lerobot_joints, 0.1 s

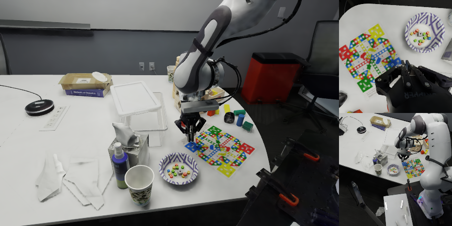R joints -4 47 4 -113 9 145 22, 512 31 70, -26 15 -96, 52 85 -1, 10. Camera 167 515 590, 58 -59 -56, -70 -72 4
{"j1.pos": -3.5, "j2.pos": 46.9, "j3.pos": 4.0, "j4.pos": -113.0, "j5.pos": 8.6, "j6.pos": 144.9, "j7.pos": 22.4, "grip.pos": 12}

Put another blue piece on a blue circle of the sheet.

{"j1.pos": -4.4, "j2.pos": 54.2, "j3.pos": 3.6, "j4.pos": -106.6, "j5.pos": 7.0, "j6.pos": 145.4, "j7.pos": 18.6, "grip.pos": 0}
